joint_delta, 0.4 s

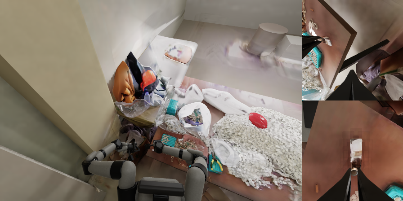R joints -37 20 -75 -103 -37 64 -72, 366 10 30, -1 -1 -100, 99 17 -2, 9. L joints -33 65 -61 -95 -72 -41 9, 344 174 55, 12 -70 -70, -11 69 -71, 0. Camera -72 33 1257, 63 4 -77, 6 -100 0

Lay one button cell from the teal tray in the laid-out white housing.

R505493501506496494508496
